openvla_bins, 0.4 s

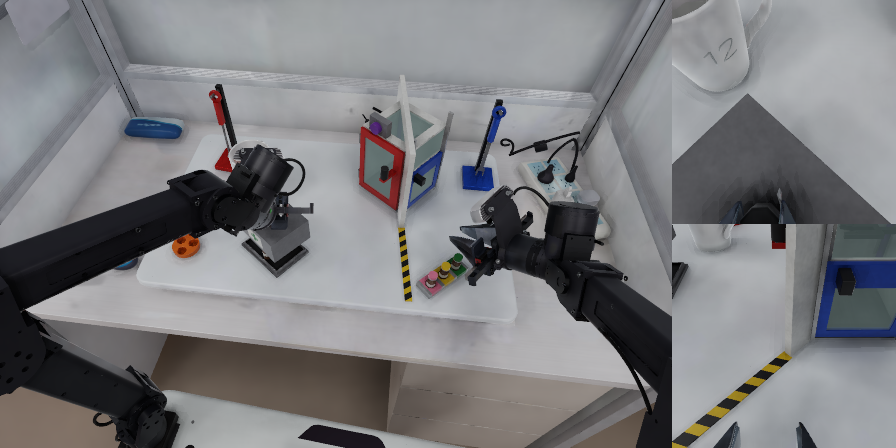R 217 20 743, -62 -23 75, 72 -55 42, 28. L -118 -23 765, 6 -3 100, 100 2 -6, 17. Camera 710, -2 -62 -78

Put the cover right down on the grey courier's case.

128 128 128 128 128 128 81 124 127 129 128 125 124 0
